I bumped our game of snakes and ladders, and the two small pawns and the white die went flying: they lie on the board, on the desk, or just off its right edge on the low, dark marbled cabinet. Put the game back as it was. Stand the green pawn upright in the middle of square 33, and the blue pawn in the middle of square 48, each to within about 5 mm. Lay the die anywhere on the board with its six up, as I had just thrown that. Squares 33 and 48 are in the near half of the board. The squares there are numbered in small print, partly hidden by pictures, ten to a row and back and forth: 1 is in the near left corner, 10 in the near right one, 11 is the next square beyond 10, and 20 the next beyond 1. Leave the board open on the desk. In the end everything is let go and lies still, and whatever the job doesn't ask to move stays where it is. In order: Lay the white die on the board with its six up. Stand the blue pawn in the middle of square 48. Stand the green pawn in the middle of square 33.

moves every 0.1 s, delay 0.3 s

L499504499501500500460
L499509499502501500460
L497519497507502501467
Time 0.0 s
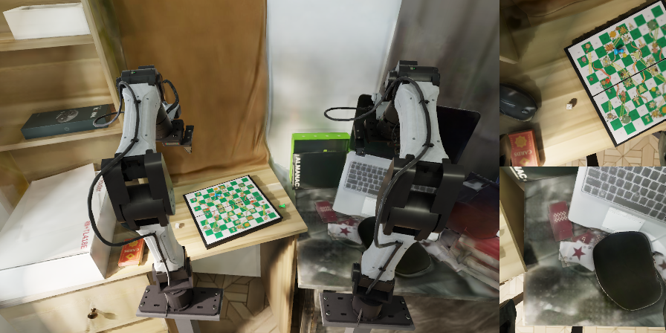C534 R582605418503590544600501492098 L444606427502590543600499498098

L495523495512502502484
L495529491512504502493
L496532491512505503500
L498527494509505502500
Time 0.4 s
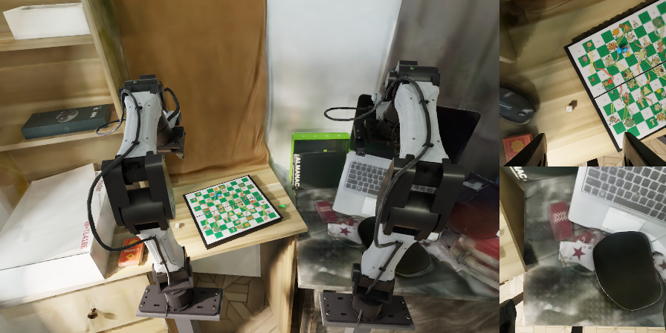C534 R582605418503590544600501492098 L443614427501589546600499498044

L498528494509506502500
L497529496511506502500
L498526495510506502500
L499527495510506502500
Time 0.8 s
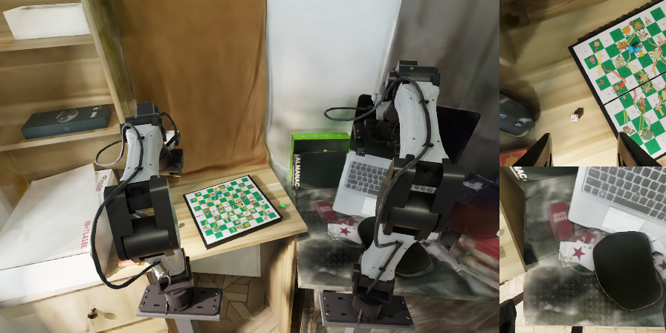C534 R582605418503590544600501492098 L441626425501584555600501497043

L498528497511506503500
L499526495509506502500
L499528495509506502500
L498529497512506503500
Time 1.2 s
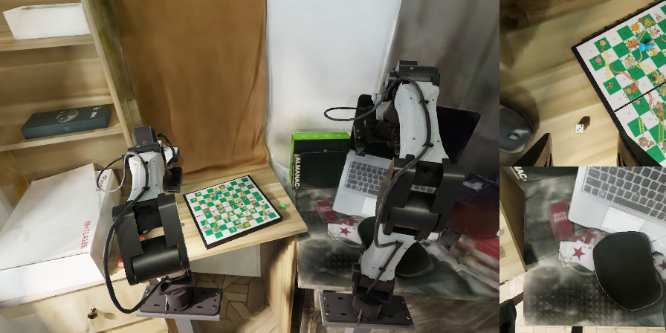C534 R582605418503590544600501492098 L439638423500578563600504495043

L499526497510506503500
L500525496509506502500
L499521499509506503500
L500519498508506502500
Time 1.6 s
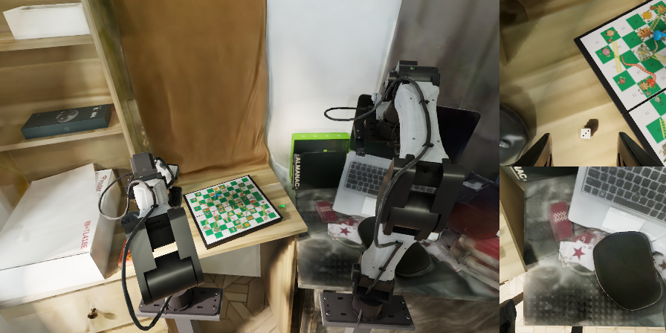C534 R582605418503590544600501492098 L437650421500572569600506494043

L501515500506506502500
L501511502506505501500
L501509502505505501500
L501508501503504500500
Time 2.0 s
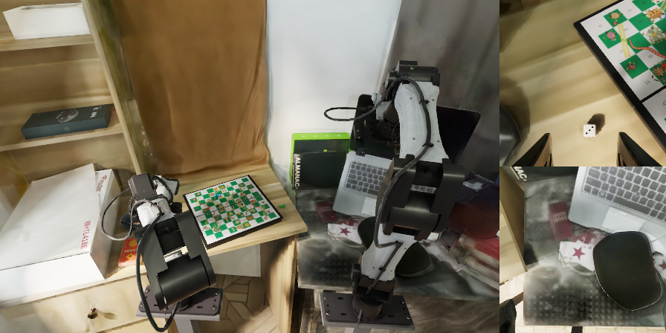C534 R582605418503590544600501492098 L436659420501567574599508492043

L501505502503504501500
L501504503503504501500
L501505503502503501500
L501505503
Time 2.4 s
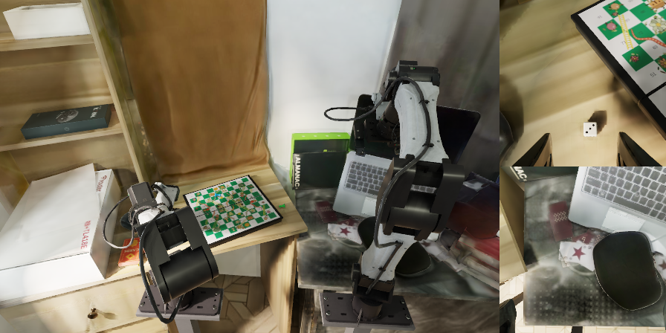C534 R582605418503590544600501492098 L436663420502565576599507491043

L500502503501502500500
L500501503
L500498504502502501500
L500496504502502501500
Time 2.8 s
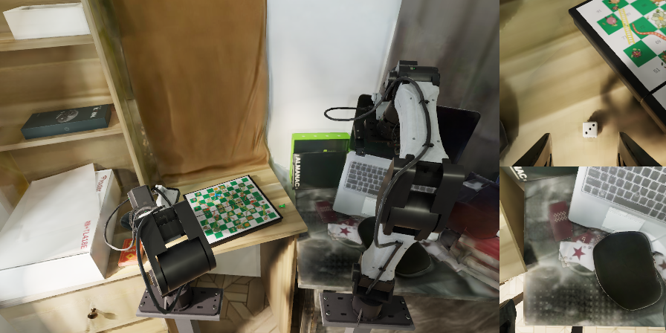C534 R582605418503590544600501492098 L436665420503566575599507490043

L500496503502502501500
L500495503503502501500
L500495503503502501500
L500495503503502501500
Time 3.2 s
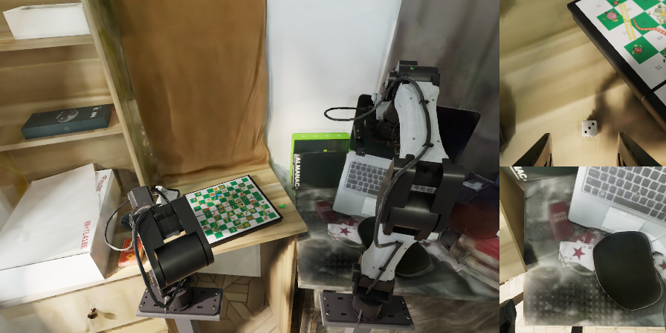C534 R582605418503590544600501492098 L436666420504567575599506490043

L500495503503502502500
L500495503503502502500
L500495503503502502500
L500495503503502502500
L500495503503502502500
L500496502502502501500
L501497502
L500497501
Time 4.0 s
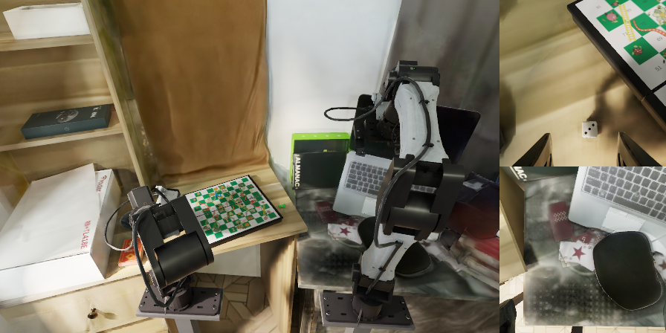C534 R582605418503590544600501492098 L436666420504566575599506489043

L500497501
L500497501
L499497501
L499498501
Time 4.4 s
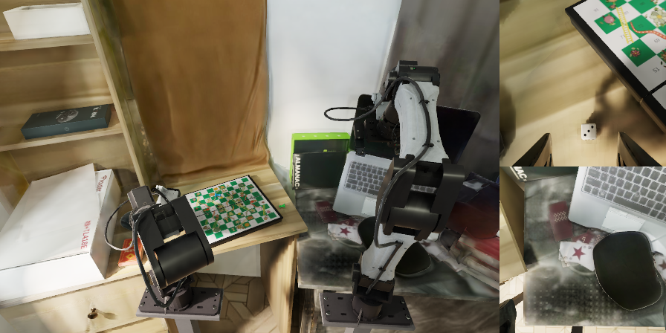C534 R582605418503590544600501492098 L436665420505565576599507488043

L499498501
L499498501
L499498501
L499498501
L499498501
L499498501
L500498501
L500503502499500499500
L501508503498500498500
L502514504496499497500
L503516503495499496500
L503517501495499495500
L503514500495498496500
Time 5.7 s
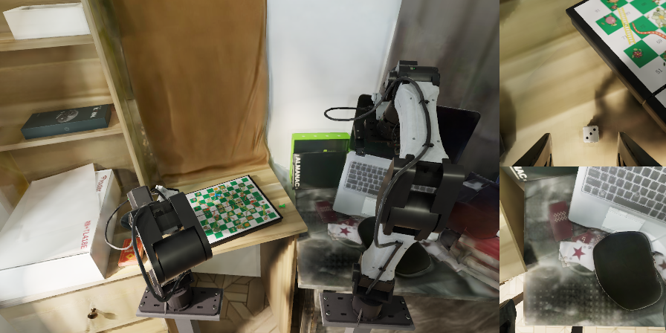C534 R582605418503590544600501492098 L435667422505565576599506488043

L504513500496499496500
L503512500496499497500
L504513500495499497500
L504511499496499497500
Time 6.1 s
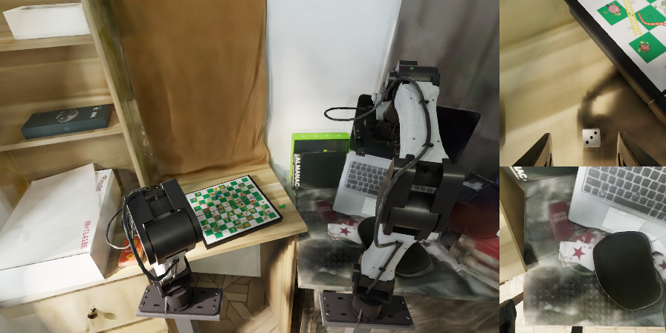C534 R582605418503590544600501492098 L435670422507567573599503488043

L503509500497498498487
L502508500497498498487
L503508499497498498494
L502507498497499498500
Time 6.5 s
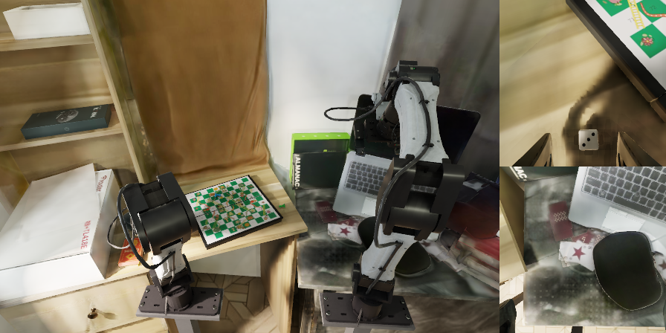C534 R582605418503590544600501492098 L436673423508569572599501488037

L502505498
L502504498
L502504498
L502504498
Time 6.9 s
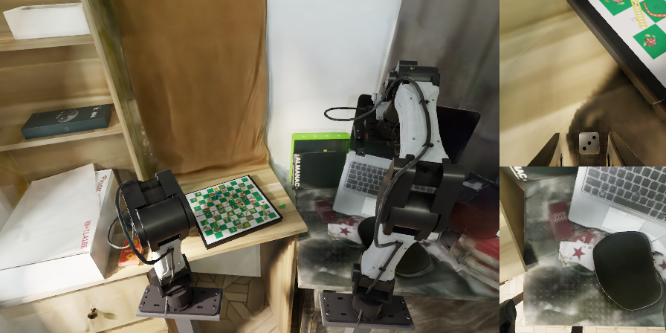C534 R582605418503590544600501492098 L436674423509570571599499489031

L502504498
L502504498
L502504498
L502504498
L502503499
L501502499
L501502499
hold
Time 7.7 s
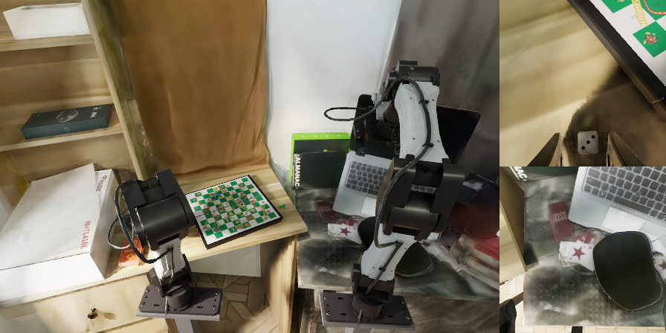C534 R582605418503590544600501492098 L436674423509570571599499489031

L500502499
L500502499
hold
hold
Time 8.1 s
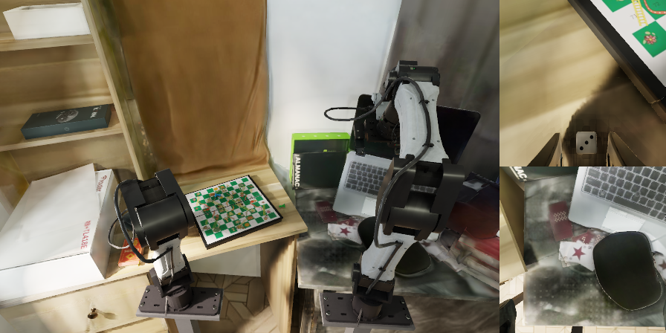C534 R582605418503590544600501492098 L436674423509570571599498489031

hold
L500500499500499500495
L500500499500499500495
L500500499500500500494
L501500500500500501494
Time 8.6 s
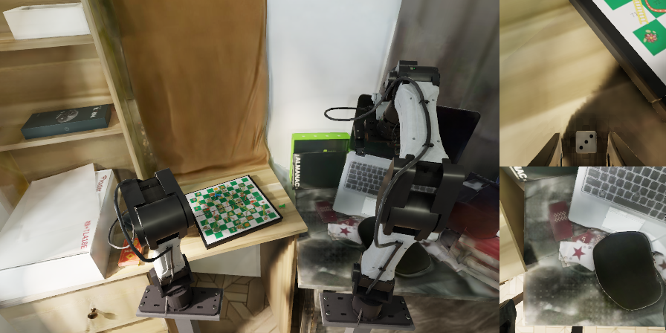C534 R582605418503590544600501492098 L436674423509571570599498489028

L501500500500500501494
L500500500500500500494
L500499500500500500494
L500499500500500500494
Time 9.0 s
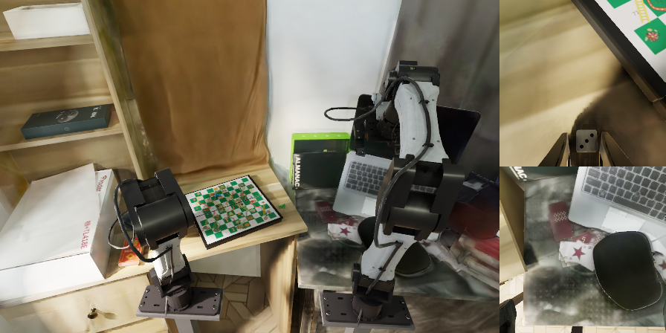C534 R582605418503590544600501492098 L436675423509571570599498489020

L500499500500500500494
L500499500500500500495
L500499500500500500495
L500499500500500500495
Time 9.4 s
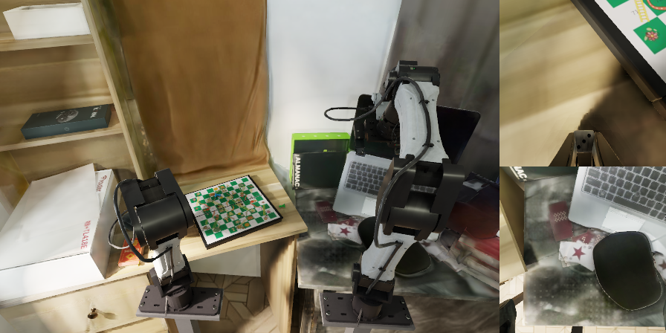C534 R582605418503590544600501492098 L436675423509571570599498489012

L500499500500500500495
L499494501502500501507
L498489503504500502500
L496478507508500505500
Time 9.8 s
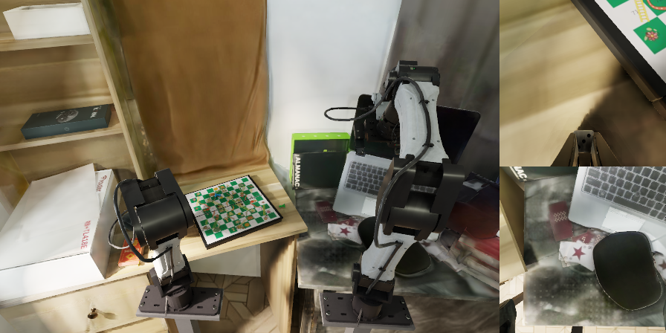C534 R582605418503590544600501492098 L436675423509571570599498489011

L494470509511500507500
L497464508508500506500
L499463507504500505500
L503466509498500506500
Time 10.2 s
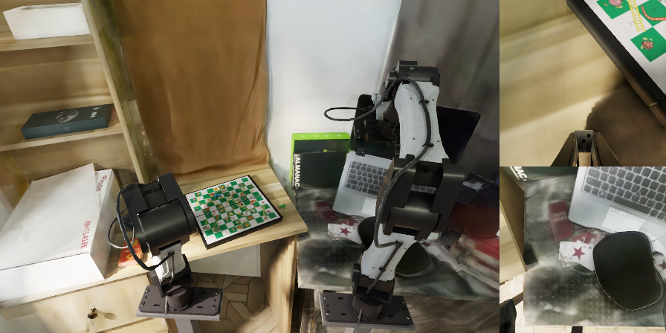C534 R582605418503590544600501492098 L436670424506567574599502490011

L504470512494500507500
L506480509488499507500
L506485508485498508500
L506488508483497508500
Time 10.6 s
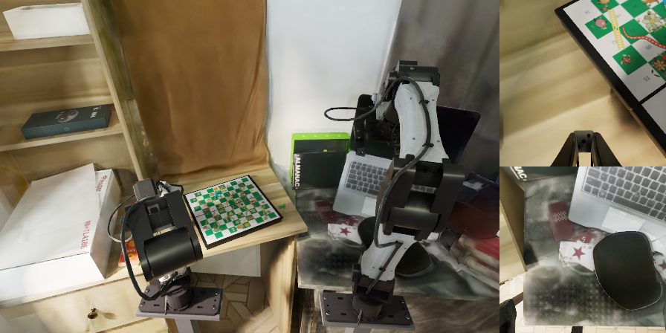C534 R582605418503590544600501492098 L440664423507572569599504486011

L506489509483497508500
L507489510484497508500
L508489510484497507500
L509489510484497507500
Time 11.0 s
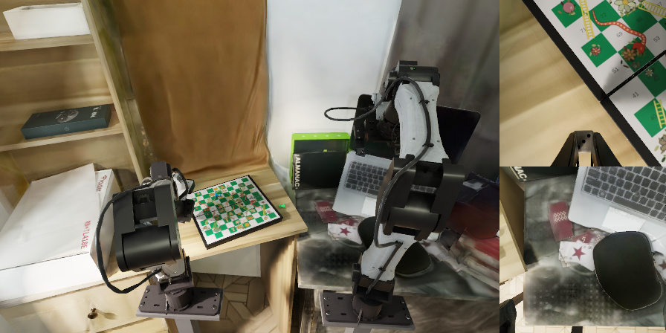C534 R582605418503590544600501492098 L446663421506587548598504481011

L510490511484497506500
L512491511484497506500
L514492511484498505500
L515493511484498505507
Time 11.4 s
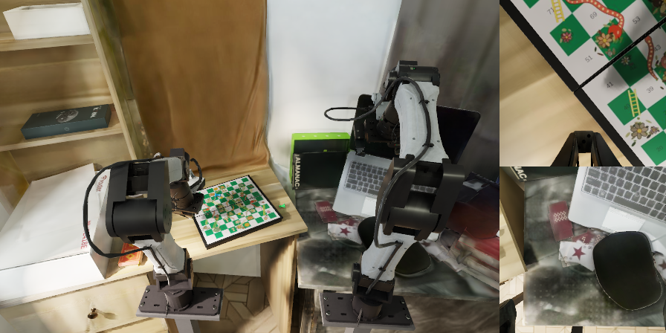C534 R582605418503590544600501492098 L451663421501597524597504477011

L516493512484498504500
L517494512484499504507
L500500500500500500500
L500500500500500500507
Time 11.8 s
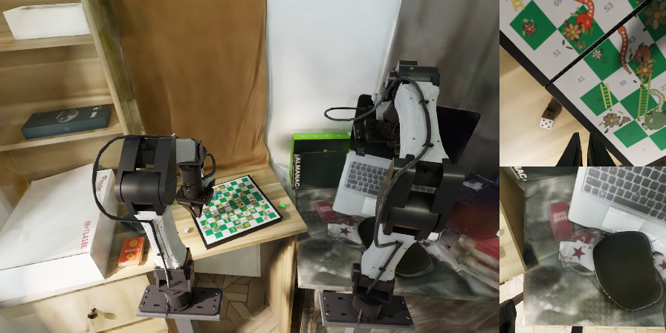C534 R582605418503590544600501492098 L457662420497600499597503475006

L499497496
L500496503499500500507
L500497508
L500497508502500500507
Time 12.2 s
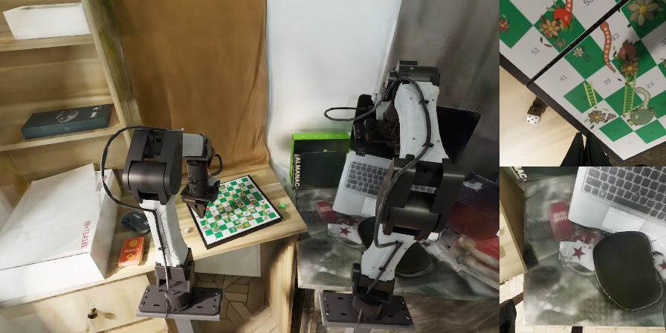C534 R582605418503590544600501492098 L459662418496600491597502475003

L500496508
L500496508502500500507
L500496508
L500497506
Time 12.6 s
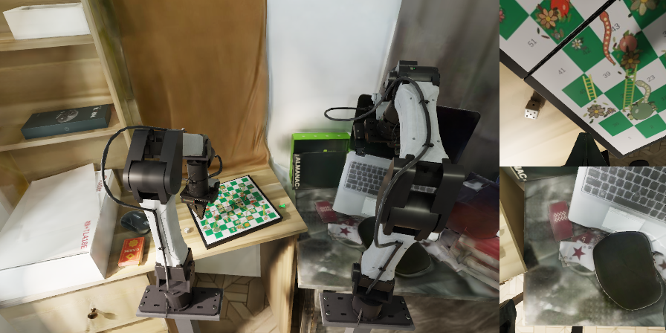C534 R582605418503590544600501492098 L459662418496599491597502475000

L500499502501500500500
L500500500500500500500
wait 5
L499500500502501499540
L498500500504501498540
L494500497509503496523
L491497499516505493505
L488495498520507491500
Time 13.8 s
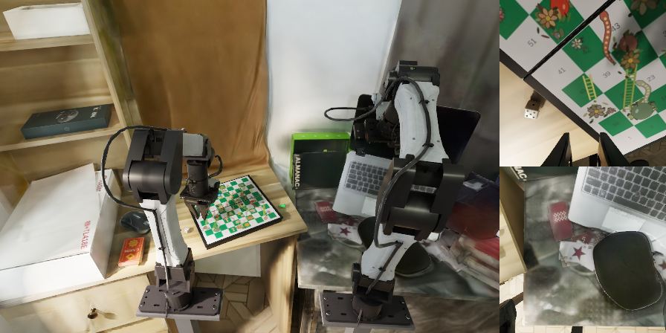C534 R582605418503590544600501492098 L459663417496599490597502475038

L488496497521509490500
L490498496521510490500
L491498495521511489500
L492498496522512489500
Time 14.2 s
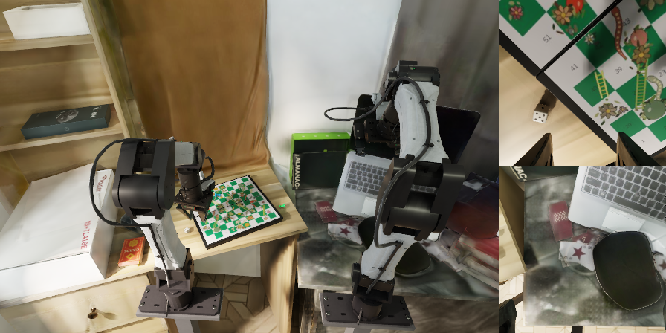C534 R582605418503590544600501492098 L455663417503599511596500473043

L493498497522513489500
L495497497523514489500
L497497497524515489500
L498496498525515490500
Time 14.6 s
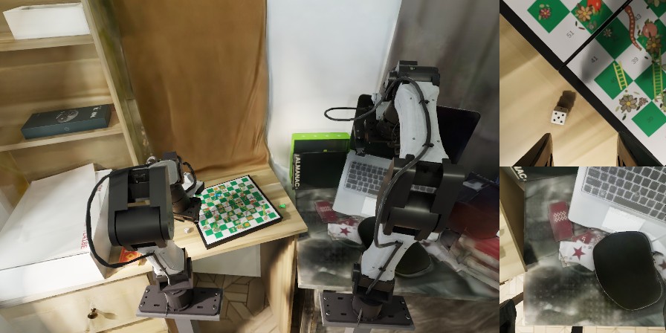C534 R582605418503590544600501492098 L449663415513593533595498468043

L499495499526516490500
L499494500526516490500
L500493501526516491500
L503495504523514493500
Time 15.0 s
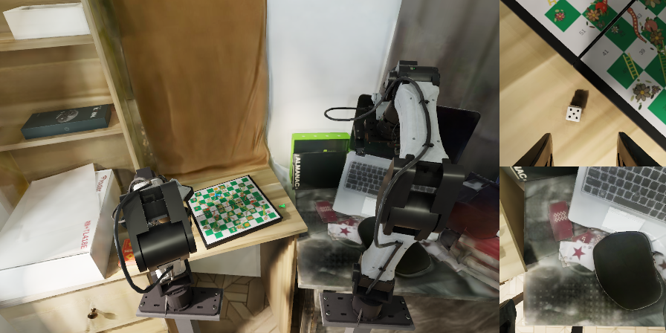C534 R582605418503590544600501492098 L445664413525582551592495462043

L504498505519512495500
L504498505515510496500
L504500505511507497500
L503502506509505498500
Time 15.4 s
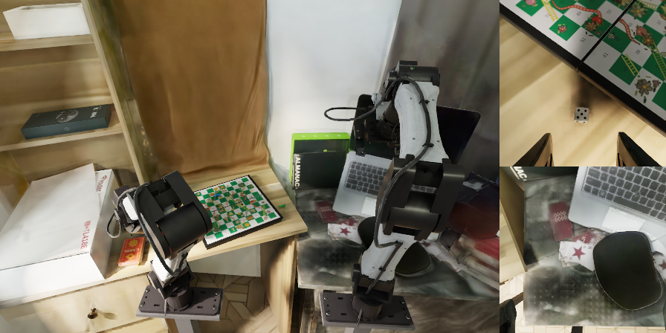C534 R582605418503590544600501492098 L443665413537569563588495453043

L503502504507503498500
L503501502505502498500
L502500502504501499500
L501499502504501499500
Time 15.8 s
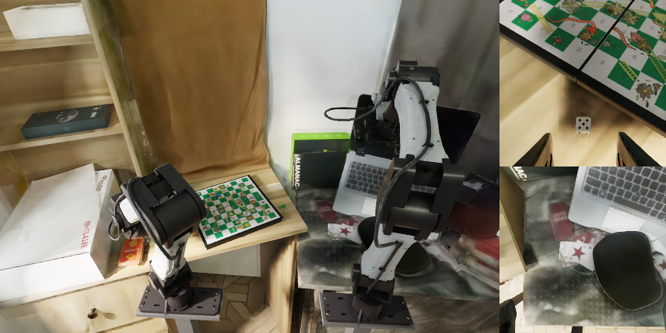C534 R582605418503590544600501492098 L443666414541564565586497449043

L501499502503501499500
L502499501503501498500
L501498502503501499500
L501498502503501499500
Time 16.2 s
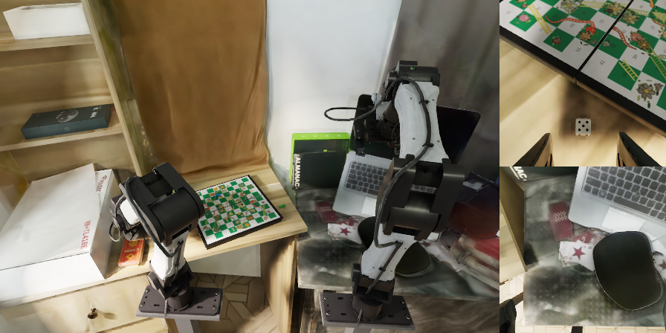C534 R582605418503590544600501492098 L444667414541563566586498449043

L501498502503501499500
L501498502503501499500
L501498502503501499500
L501498502503501499500
L501498501503501499500
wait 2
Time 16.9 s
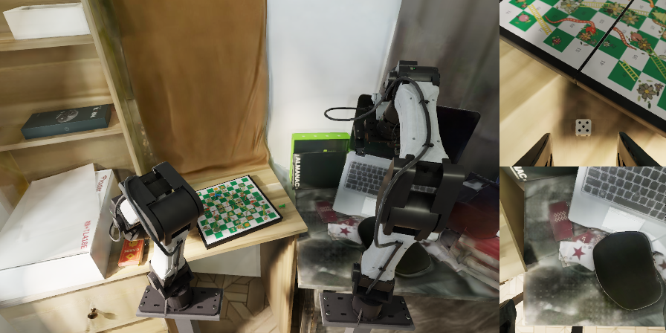C534 R582605418503590544600501492098 L444667415542563566586498448043

hold
hold
hold
hold
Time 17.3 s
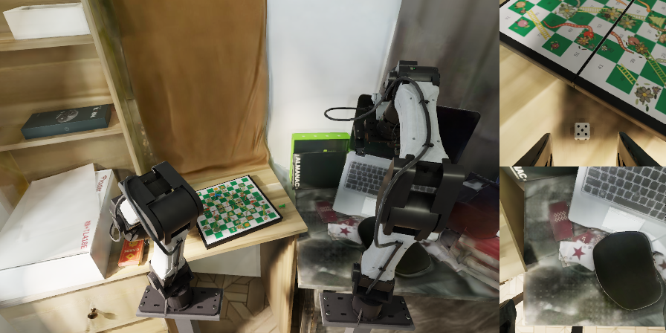C534 R582605418503590544600501492098 L444666415542561567585498448043

hold
L501504501
L502509503
L504513503
L505514503498500497500
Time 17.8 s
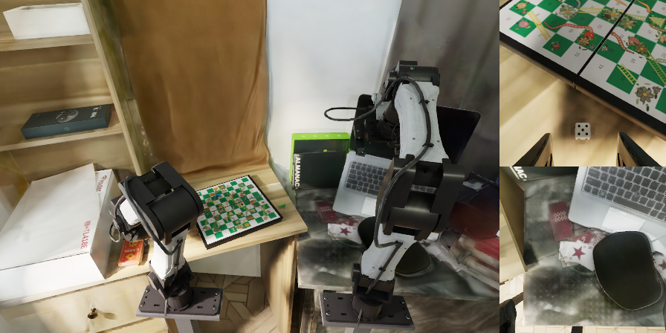C534 R582605418503590544600501492098 L444666415542561568585499448043

L506513503498500496500
L506510502498500497500
L506508502498500497500
L506507502499500497500
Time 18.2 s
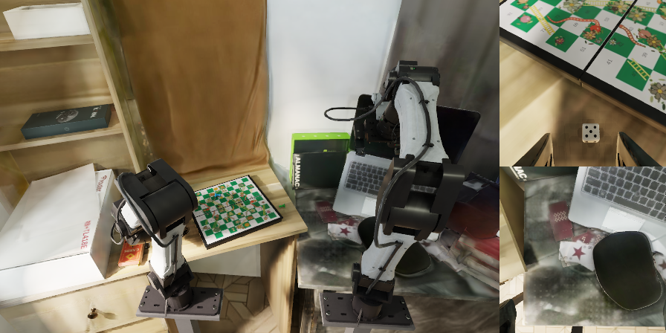C534 R582605418503590544600501492098 L443671417541560569585501448043

L506508502498500497500
L506506501498500497500
L505505501498500497495
L504504502499500498495
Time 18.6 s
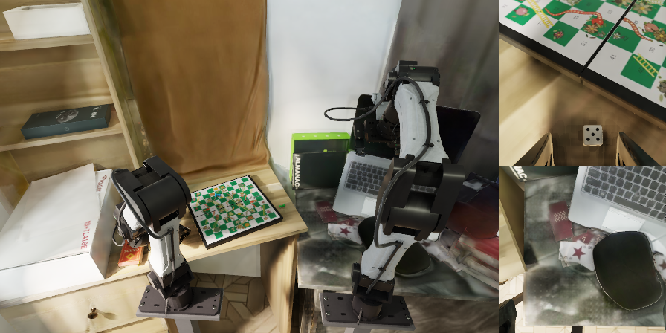C534 R582605418503590544600501492098 L444673417542559569585500448043

L505503501499500498494
L505502500498501498494
L504501500498501498494
L504500501
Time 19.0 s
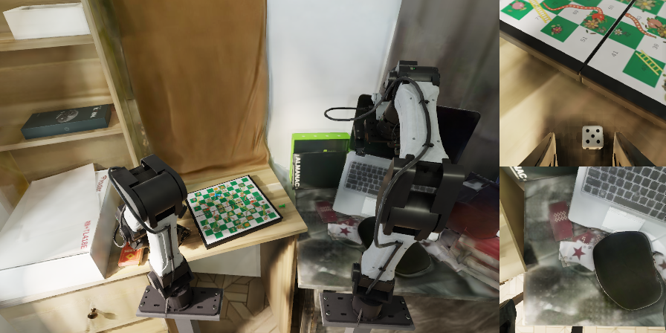C534 R582605418503590544600501492098 L444675418542559569585500448037

L503499501
L503499501
L503499501
L503499501
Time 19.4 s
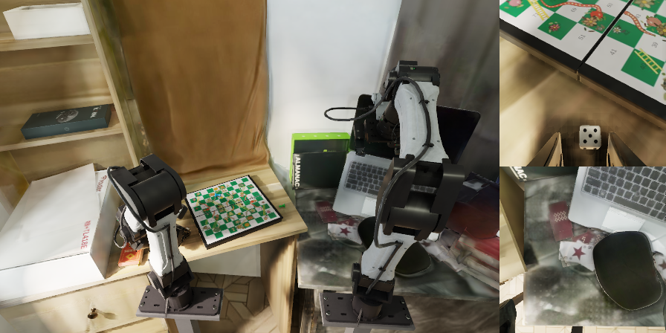C534 R582605418503590544600501492098 L444675417542559569586499448031

L503499501
L503499501
L502499501
L500499502
L499499502
L499499502
L498499502
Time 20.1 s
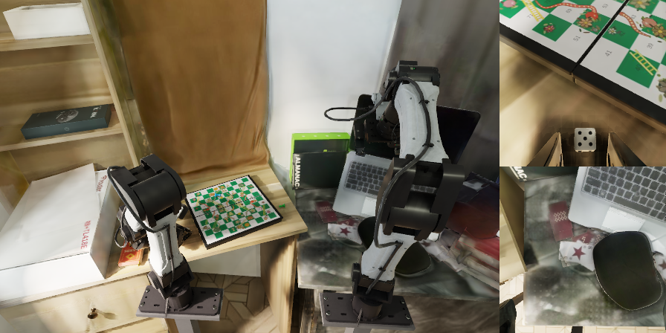C534 R582605418503590544600501492098 L445675417544559568585498447031

L498499502
L498499501
L498499501
L498499502
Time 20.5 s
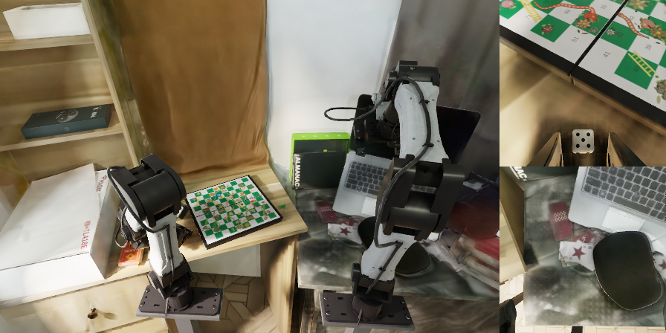C534 R582605418503590544600501492098 L446675417544559568585497447031

L498499502
L498499502
L497499502
L497499502
L497499502
L497499502
L497499502500499501495
L497499502500499501495
L497499502500499501494
L497499502500499501494
L497499502500500501494
L497499502500500502494
L497499502501500502494
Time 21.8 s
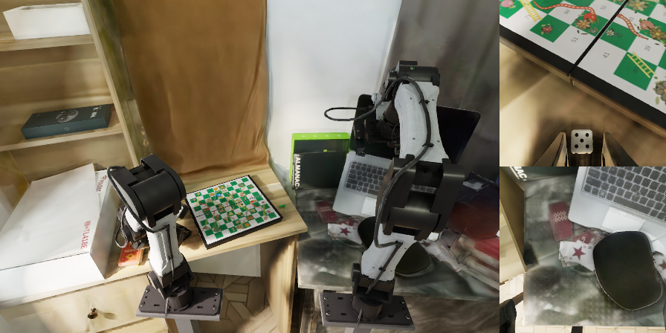C534 R582605418503590544600501492098 L446675417544559568585496448022

L497499502501500502494
L497499502500500502494
L497499502500500502495
L497499502501500502495
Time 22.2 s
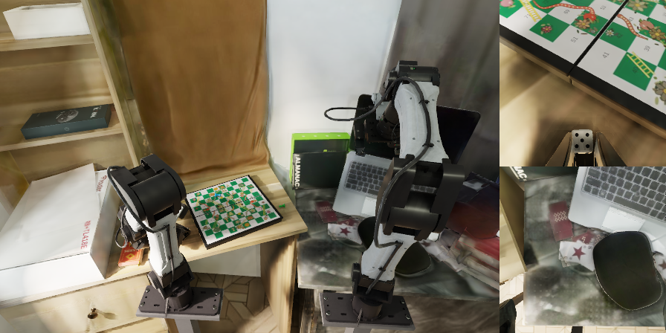C534 R582605418503590544600501492098 L446675417544559568585496448013

L497499502501500502495
L497499502501500502495
L495495503502500504507
L494490505504500505500
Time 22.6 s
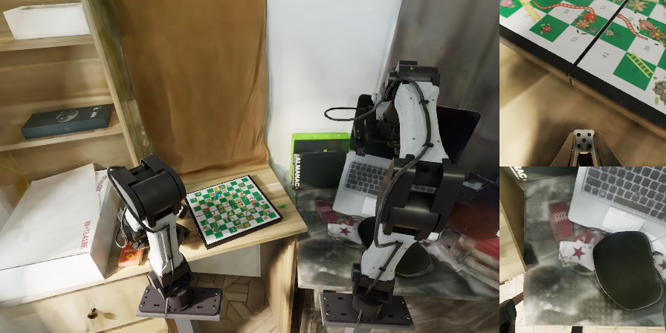C534 R582605418503590544600501492098 L446675417544559568585496448011

L491480508508500509500
L488471511512500512500
L490464512509500513500
L494460510505500512500
